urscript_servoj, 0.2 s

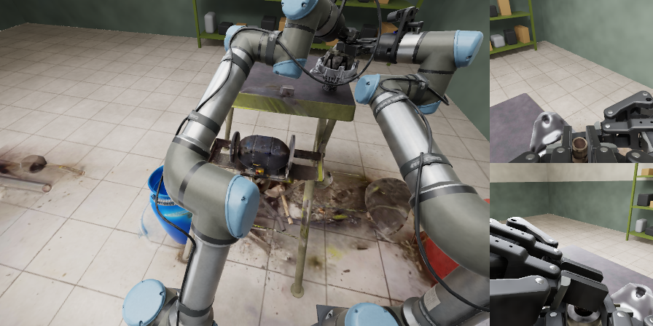R joints -86 -101 -71 -26 129 -12, 691 -219 1087, 70 68 -21, 70 -71 0, 31. L joints -113 -123 -29 -55 71 9, 691 -221 1109, 65 -64 -40, -70 -72 1, 15. Camera -96 37 1331, 68 5 -73, 9 -100 2
servoj([-1.4930, -1.7616, -1.2406, -0.4555, 2.2575, -0.2024]) # right
rq_move(165) # right
servoj([-1.9697, -2.1415, -0.4993, -0.9632, 1.2466, 0.1533]) # left
rq_move(210) # left

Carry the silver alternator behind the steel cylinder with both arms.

servoj([-1.4878, -1.7636, -1.2120, -0.4729, 2.2498, -0.1987]) # right
rq_move(254) # right
servoj([-1.9662, -2.1605, -0.4367, -1.0010, 1.2429, 0.1556]) # left
rq_move(255) # left
